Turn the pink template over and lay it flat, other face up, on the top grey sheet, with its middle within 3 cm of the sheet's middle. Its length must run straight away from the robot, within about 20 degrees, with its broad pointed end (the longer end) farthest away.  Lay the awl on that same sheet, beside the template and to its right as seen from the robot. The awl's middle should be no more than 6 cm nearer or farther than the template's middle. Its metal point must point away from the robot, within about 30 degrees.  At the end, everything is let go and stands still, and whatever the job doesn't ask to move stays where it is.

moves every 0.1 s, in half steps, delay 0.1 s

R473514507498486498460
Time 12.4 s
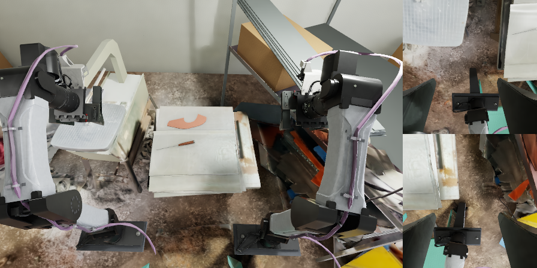C559 R572635339500588548600501499087 L416637342501589545600498500087

R447528513497470496460
R451524512499472496473
R447522511499468494494
R439522512501466494500
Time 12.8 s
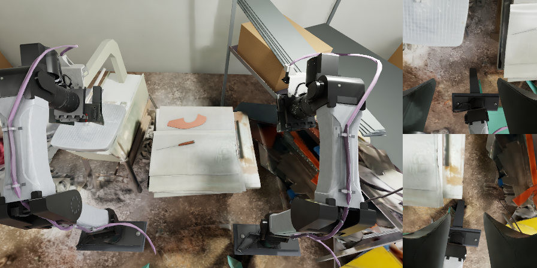C559 R565641341494589544599501512043 L416637342501589545600498500087

R443522512501468494500
R443524510501468494500
R440528514501466494500
R439528512501468496500
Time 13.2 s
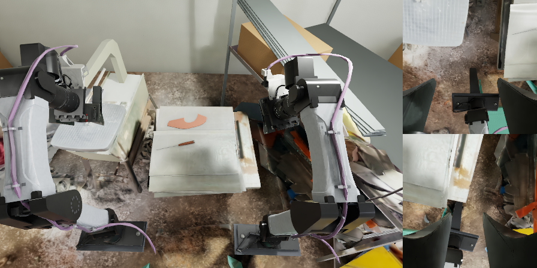C559 R553646343487590542595499531043 L416637342501589545600498500087

R438532515499468494500
R434536517499466494500
R436538519497466494500
R436540517497466492500
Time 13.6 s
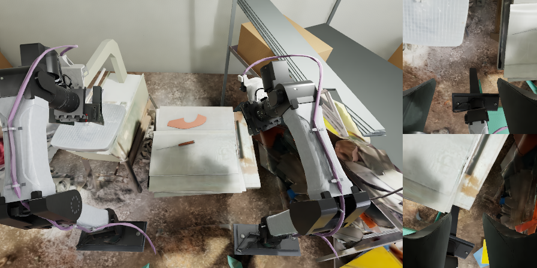C559 R542651345481590538588498548043 L416637342501589545600498500087

R432542520497466494500
R434540517497466494500
R434542517497466494500
R430544518497464494500
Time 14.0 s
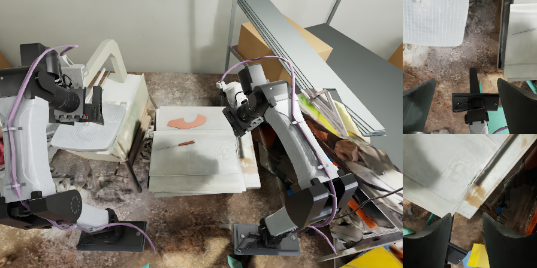C559 R531657348478592533578496563043 L416637342501589545600498500087

R432540516497464494500
R432542516497464494500
R426540519497462496500
R430534520500464498500
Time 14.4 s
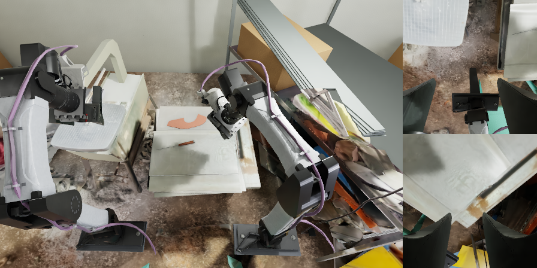C559 R522665350476593527567496574043 L416637342501589545600498500087

R427530523500462500500
R422524528502458502500
R427514527505462503500
R423520525503460504500
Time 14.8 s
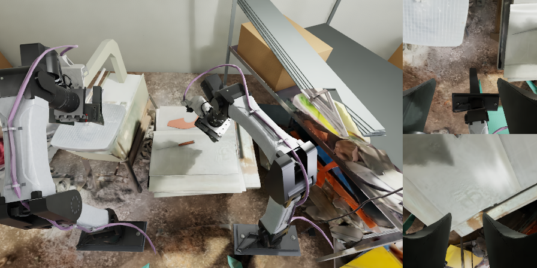C559 R511674352476595517550497587043 L416637342501589545600498500087

R419522526503456504500
R431516522503462506500
R430522520501458504500
R429520524503456504500
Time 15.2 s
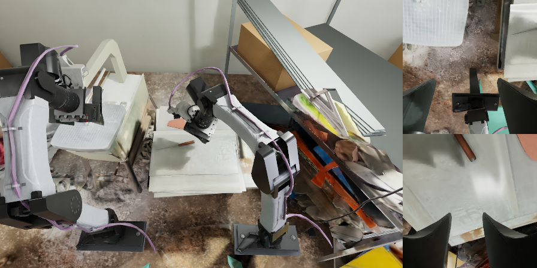C559 R503679354474596511535498594043 L416637342501589545600498500087

R440512518503464504500
R447518511498460502500
R449516511499460504500
R450514515501462506500
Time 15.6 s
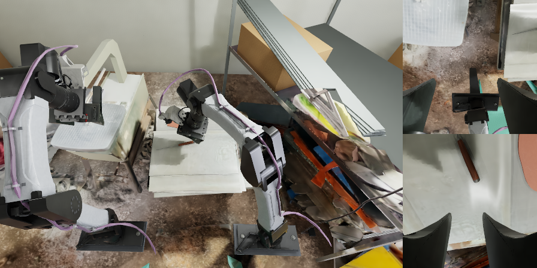C559 R495684356474596505515499599043 L416637342501589545600498500087

R455516508499462504500
R459512507499464504500
R461508509501466504500
R465508508501470504500
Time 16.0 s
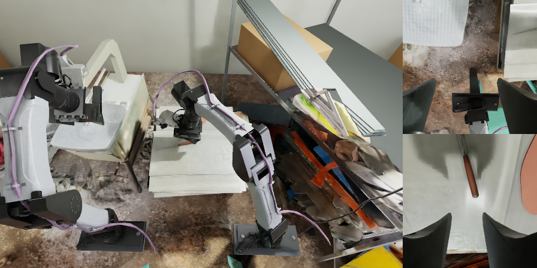C559 R492688357475597499501501600043 L416637342501589545600498500087

R470502505501478506500
R474502504499476506500
R476504504499474504500
R474508504499470504500
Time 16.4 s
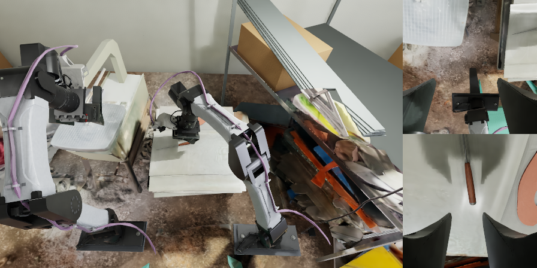C559 R490690358476597496489502599043 L416637342501589545600498500087

R474512502499470504500
R476506502499476504500
R476498502501484506500
R478494504501490508500
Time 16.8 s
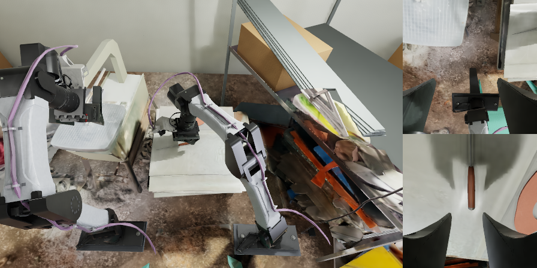C559 R489692358478597492479503598043 L416637342501589545600498500087

R480492501501494506500
R480492499501494506500
R480494501501496506500
R484496501499496506500
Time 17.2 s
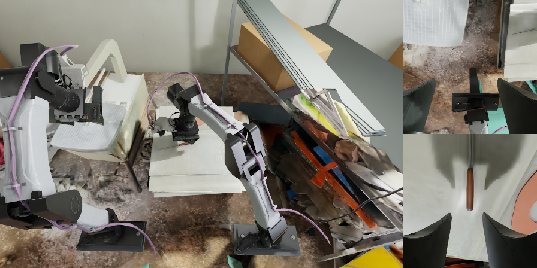C559 R488691358476597492477502597043 L416637342501589545600498500087

R490500500
R496502501
hold
hold
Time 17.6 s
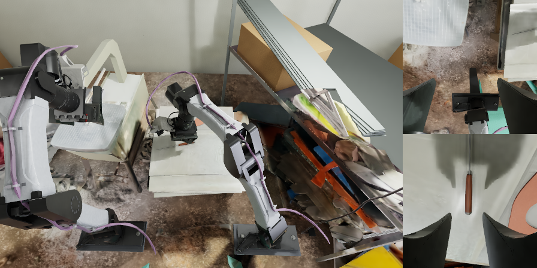C559 R487691358475596491476502597043 L416637342501589545600498500087

hold
R500516502500502500500
R498532502
R500542498500504498500
R506548489495504495500
R508544486495504493500
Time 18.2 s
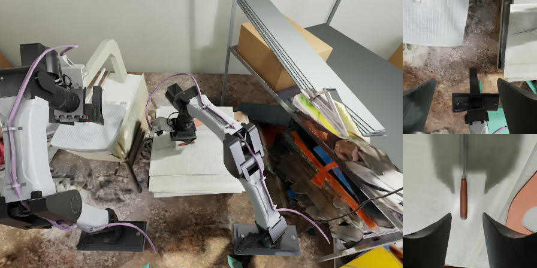C559 R486695359473596493475500597043 L416637342501589545600498500087

R506538489495506495500
R506538489495506495500
R508538488495506495500
R508538488495506495500
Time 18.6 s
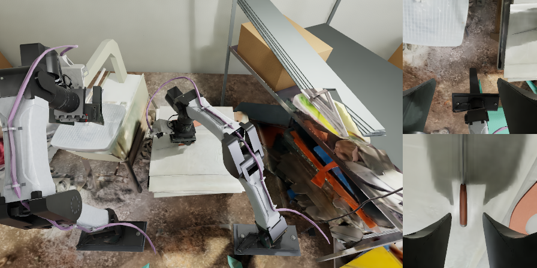C559 R485698359473596493476500597043 L416637342501589545600498500087

R508538486495506493500
R510532486495506493500
R510526486495504493500
R510520488495504495500
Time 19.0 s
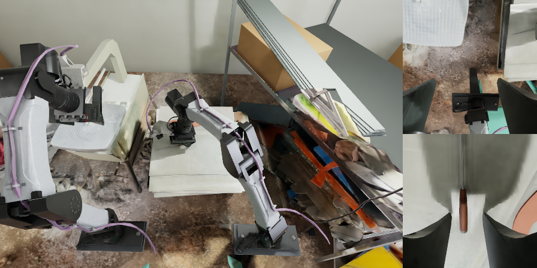C559 R485700359473596493477501597043 L416637342501589545600498500087

R510520490497504494500
R510518490497504494500
R510518490497504494500
R509514492497504494500
R509514492497504494500
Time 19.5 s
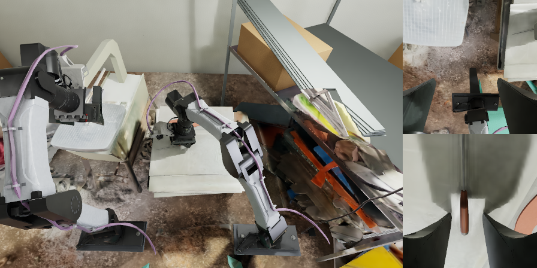C559 R485701359473596493477501597043 L416637342501589545600498500087

R509504492497502494460
R509496492497502494460
R507496493497502496479
R504496497500502498490
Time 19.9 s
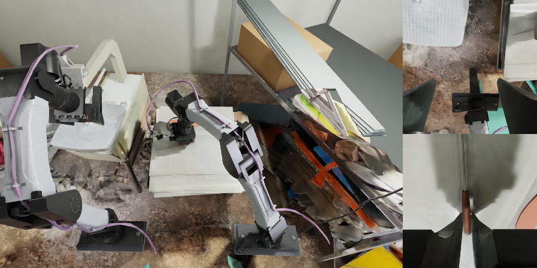C559 R485701359474596493478501597011 L416637342501589545600498500087

R503496495500502498490
R505496495498502498490
R505496495
R506496497
R504496497
R504496497
R502496498
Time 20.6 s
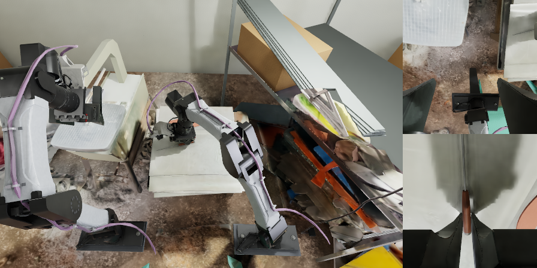C559 R486701358474596492478503598011 L416637342501589545600498500087

R500496502
R500496502
R500496502
R499496504
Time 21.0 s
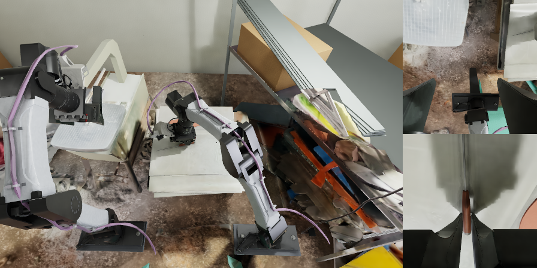C559 R486701358475596491479503598011 L416637342501589545600498500087

R499496504
R499496504
R499496504
R499496504
R499496504
R499496504
R499496504
R499496504
R499498504
R499498504
hold
R504480497502510500490
R507462495502520500490
R513456492502536500490
R515448491504546501490
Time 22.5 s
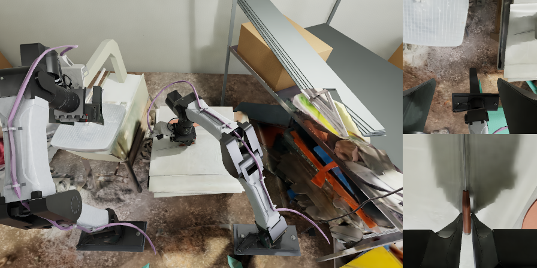C559 R486700357476597491484505599011 L416637342501589545600498500087

R522444488506554501490
R529450481504558501490
R532464476502560500490
R536472472500560500490
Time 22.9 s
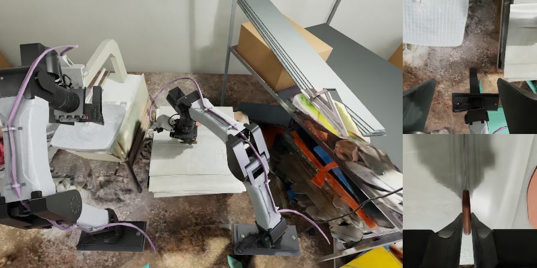C559 R489694355474597500511503599011 L416637342501589545600498500087

R540478471500562500490
R544476472502562500490
R546478474502562500490
R546480474502562500490
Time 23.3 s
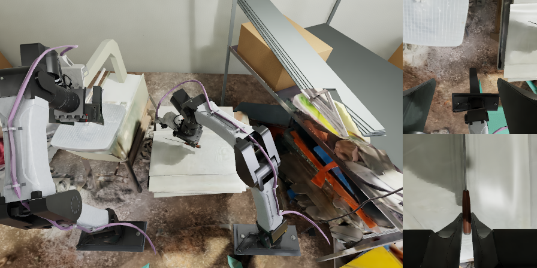C559 R493692352476597507539503592011 L416637342501589545600498500087

R548484474502562498490
R548488472502564498490
R546490474502564500490
R548492474504564499490
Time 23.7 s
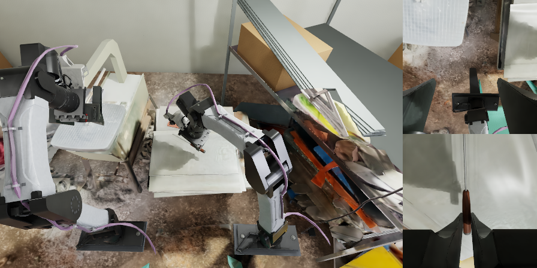C559 R499691348480597513564503577011 L416637342501589545600498500087

R546494474504562499490
R546498474504562499490
R545500476504562499490
R545504478504564499490
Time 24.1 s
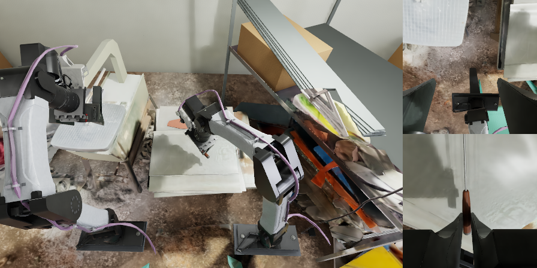C559 R504691344485597518583503556011 L416637342501589545600498500087

R541506481504564499490
R539508481504564499490
R535510482504564497490
R534512484504562497490
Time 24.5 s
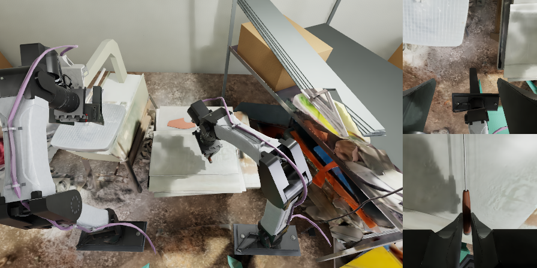C559 R509693341492597521596502529011 L416637342501589545600498500087

R531518489506558499490
R527520491506550499490
R525518492506542497490
R521510494506530497490
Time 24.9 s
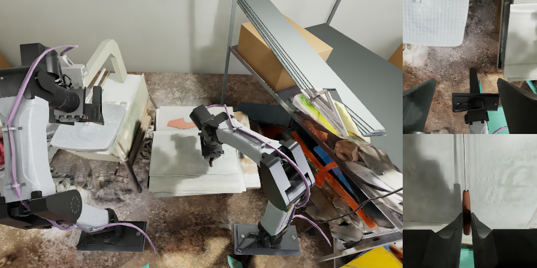C559 R511696339498597522600501505011 L416637342501589545600498500087

R518510497506520499490
R516512497506512499490
R517516495504508497490
R519518495503506495490
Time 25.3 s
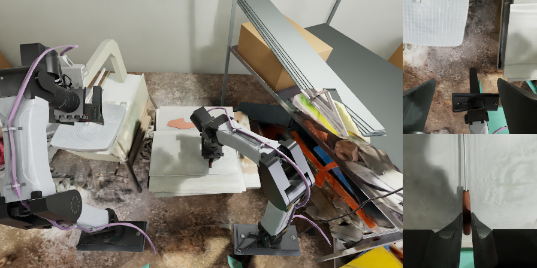C559 R511698339498597523600502499011 L416637342501589545600498500087

R519514495503504495490
R519510495503504495490
R517508495503504495490
R517508495503504495490
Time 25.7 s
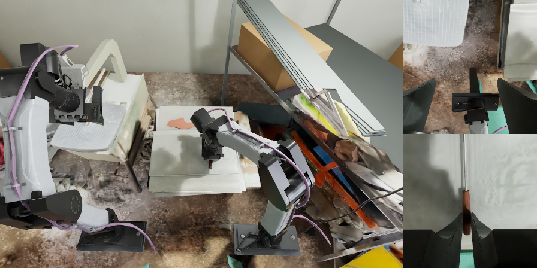C559 R511699340498597524600502498011 L416637342501589545600498500087

R517506495
R519506495
R514502498
R510498498
R506498501
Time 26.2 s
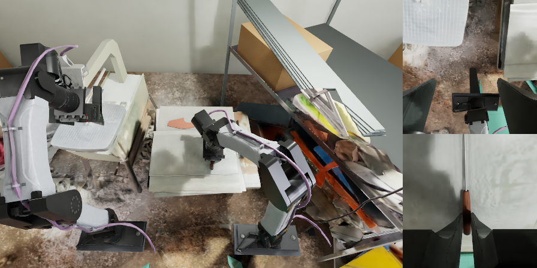C559 R513700339501597524600500497011 L416637342501589545600498500087

hold
hold
hold
hold
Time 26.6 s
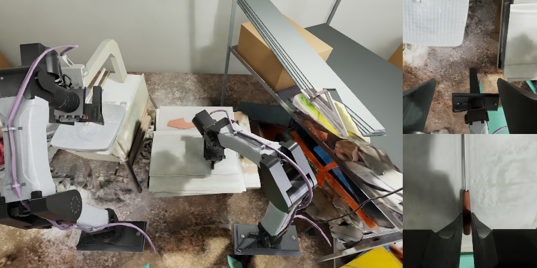C559 R514700339501597525600500496011 L416637342501589545600498500087

hold
R498500498500500500520 L522514512500510500467
R498500498500498500520 L547528526498522502466
R498500500500498500516 L551532528498524502481
L556534531498524502500
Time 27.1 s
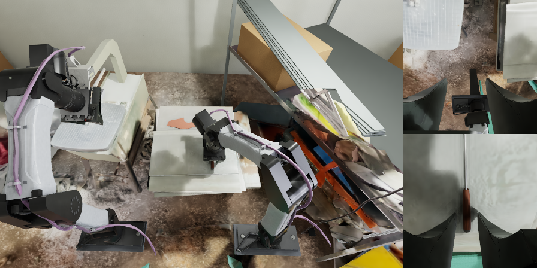C559 R514699339501597525600500496029 L420639344504589545600498495054

L558538533498526502500
L565544538496530503500
L547532525496522503500
R500478498498500502500 L547532526498522502500
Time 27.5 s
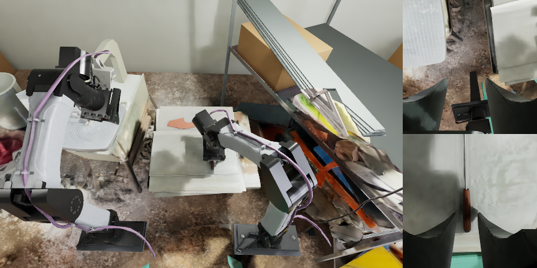C559 R514699339501597525600500496029 L430645350510590543598498481053

R500456498 L554534531501524504500
R496436503497502505500 L565542538499528504500
R485440517504502510500 L547536525497522505500
R481434519501506516500 L547536525497522505500
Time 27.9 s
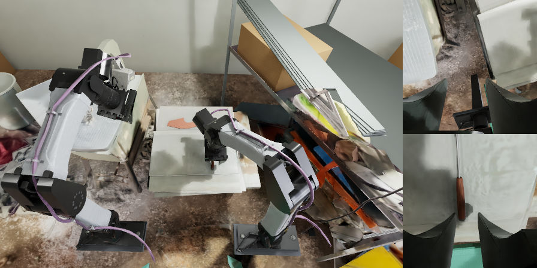C559 R515695337503597522600498496029 L438651355514590541595498470053

R485428509491510520500 L554534529501524504500
R484418511486516525500 L567542537501528504500
R478436514492512524500 L547536525498522502500
R473444511490514524500 L546538523496522503500
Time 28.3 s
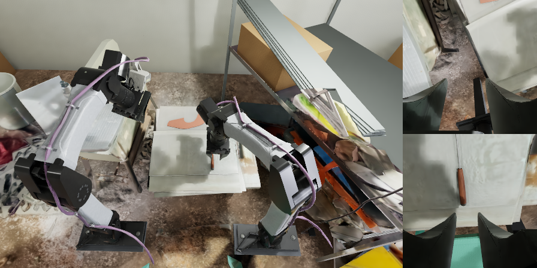C559 R516685338499598518600503491029 L447657360518591539591499460053

R476446502484514525500 L553536527498526502500
R477440506482516527500 L571544537500532502500
R477458510488514522500 L555530527500526500500
R475468508486512523500 L556522529502526500500
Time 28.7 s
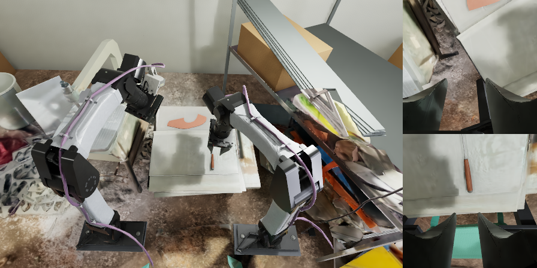C559 R515676339491599513598511483029 L454665364520592533587500450053

R474472502479514522500 L563520536506528499500
R476466504478516524500 L577526546506532497500
R477476508483514521500 L560518532504526497500
R475480508481514521500 L559518535506528497500
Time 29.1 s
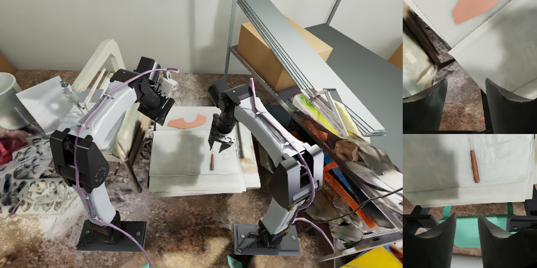C559 R515671338484598507595517476029 L462672368522593529580499440053

R476480504477514522500 L566516540508532497500
R477478506476516526500 L579524547508536497500
R477482508483512521500 L562518532506530497500
R475482506482514523500 L562522532503532495500
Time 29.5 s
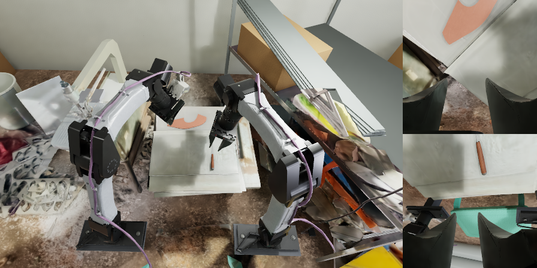C559 R514668339475597501591524467029 L471679373525594524571499429053

R474482504478516524500 L565522538505536495500
R477484506476518526500 L569526539505538495500
R477486508476518526500 L566534527502540498500
R475486506476516526500 L556528521502538498500
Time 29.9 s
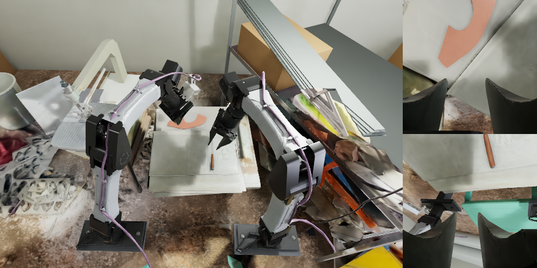C559 R513666339467594497587529459029 L477684378528593521561499421053

R477488506478514524500 L548518518502536498500
R477488508481512521500 L541510515503532495500
R479490508485510519500 L535504512503526495500
R481492507483510517500 L530504507503524495500
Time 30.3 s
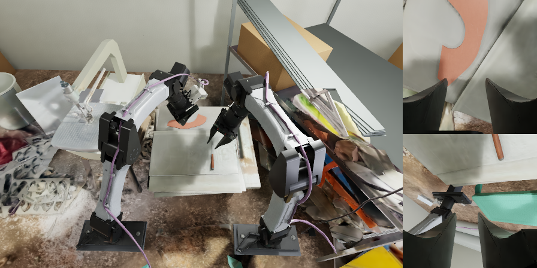C559 R511664339458591492581533451029 L482689381531594515548499413053

R483494505483510517500 L529506505503524495500
R483496507481510517500 L527508506501526496500
R485496505481510517500 L527510506501526496500
R485498505481510517500 L527510506501526496500
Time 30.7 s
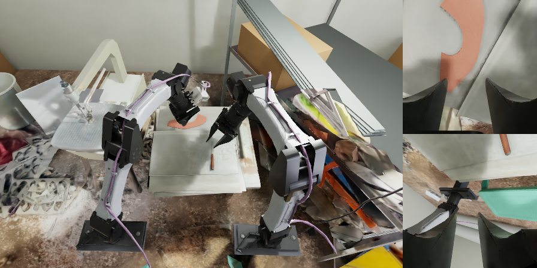C559 R511663339454588491577535447029 L483691382532594513542499409053

R484498503481510517500 L527508504501526496500
R486502500482508513500 L525502504501520496500
R487506498483506509500 L525496502503514495500
R489510498485504507500 L522494500503510495500
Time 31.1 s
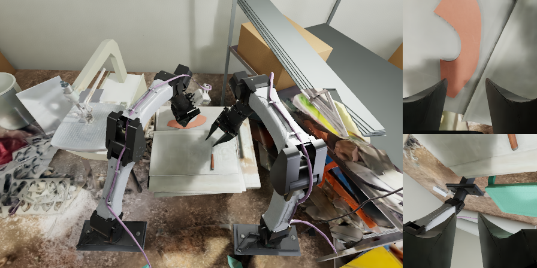C559 R510662340449585490573537443029 L484693382532594510534498406053

R491510497485502507500 L522492500503508495500
R493510497485502507500 L520492501503508495500
R494510501489502504500 L520492501503508493500
R496506501492502503500 L516494501501506496500
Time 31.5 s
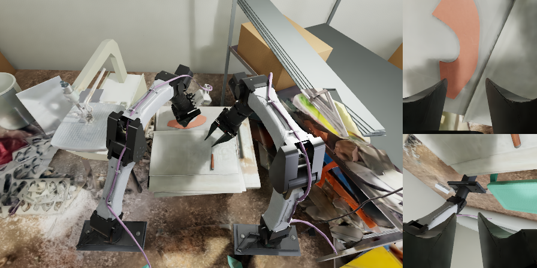C559 R509663340447584487572536441029 L485693382533594509532498405053

L513494502
L507498503
L500504498
L497506496
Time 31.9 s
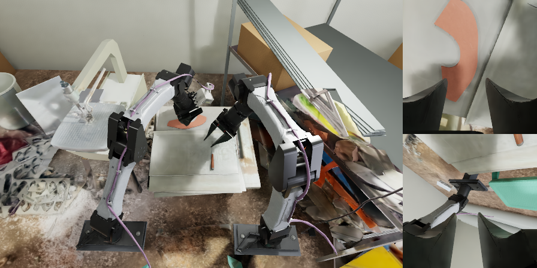C559 R509663340446583486571536440029 L487692383535593510530499405053

L498504498
hold
hold
hold
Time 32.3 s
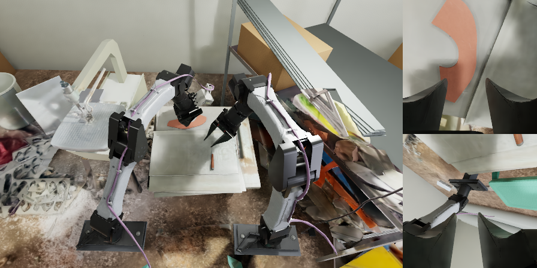C559 R509663340446583485571536440029 L487693382534593509530498405054

hold
L505516503
L509530507
L514540508
L513544504
L510540500
L506534499
